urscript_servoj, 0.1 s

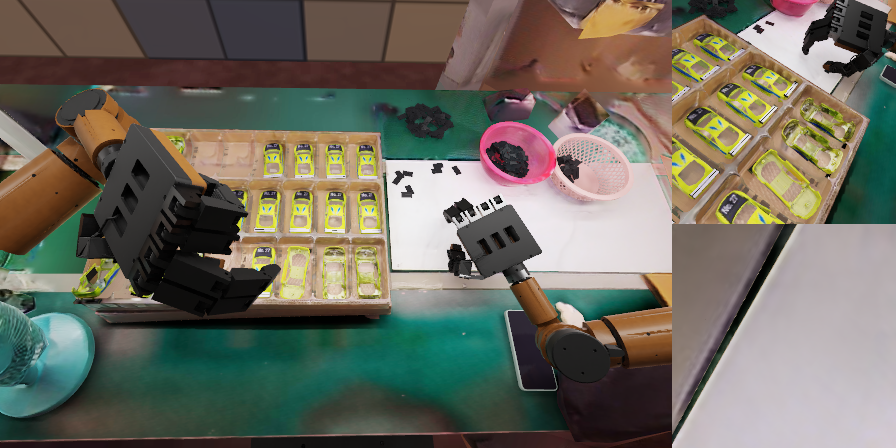R joints 123 -59 5 96 116 77 94, 485 -298 22, 25 -7 -97, -94 21 -26, 63, tips -97 -75 148, -114 -138 155, -89 -155 152, -37 -90 43, -19 -109 34. L joints -143 -57 -48 65 -159 -99 -58, 305 167 357, 1 -49 -87, -26 -84 47, 67, tips -95 70 152, -115 139 154, -91 159 152, -37 90 43, -19 109 34. Camera 180 44 776, 41 -4 -91, -3 -100 3
servoj([2.1464, -1.0267, 0.0797, 1.6704, 2.0185, 1.3461, 1.6361]) # right
rq_move(148) # right
set_thumb([-0.097, -0.075, 0.148]) # right
set_index([-0.114, -0.138, 0.155]) # right
set_middle([-0.089, -0.155, 0.152]) # right
set_ring([-0.037, -0.090, 0.043]) # right
set_little([-0.019, -0.109, 0.034]) # right
servoj([-2.4930, -0.9877, -0.8410, 1.1354, -2.7777, -1.7351, -1.0111]) # left
rq_move(142) # left
set_thumb([-0.095, 0.070, 0.152]) # left
set_index([-0.115, 0.139, 0.154]) # left
set_middle([-0.091, 0.159, 0.152]) # left
set_ring([-0.037, 0.090, 0.043]) # left
set_little([-0.019, 0.109, 0.034]) # left

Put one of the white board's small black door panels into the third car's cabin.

servoj([2.1370, -1.0273, 0.0773, 1.6853, 2.0127, 1.3570, 1.6252]) # right
rq_move(149) # right
set_thumb([-0.096, -0.075, 0.148]) # right
set_index([-0.114, -0.138, 0.154]) # right
set_little([-0.019, -0.109, 0.035]) # right
rq_move(143) # left
set_thumb([-0.095, 0.071, 0.152]) # left
set_index([-0.115, 0.140, 0.154]) # left
set_ring([-0.037, 0.091, 0.043]) # left
